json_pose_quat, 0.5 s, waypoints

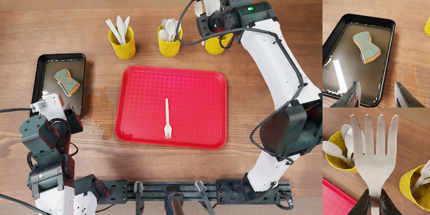R 501 -103 219, 56 27 -79, 44 -90 0, 9. L 252 323 166, 82 21 -54, 25 -97 0, 37. Camera 55 30 790, 29 0 -96, -2 -100 -1
{"right": {"position": [0.501, -0.103, 0.219], "rotation": [0.073, -0.921, -0.213, -0.319], "gripper": 0.009}, "left": {"position": [0.252, 0.323, 0.166], "rotation": [0.060, -0.869, -0.108, -0.478], "gripper": 0.037}}

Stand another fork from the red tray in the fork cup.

{"right": {"position": [0.566, -0.179, 0.223], "rotation": [0.018, -0.945, -0.064, -0.321], "gripper": 0.000}, "left": {"rotation": [0.060, -0.869, -0.109, -0.478], "gripper": 0.036}}
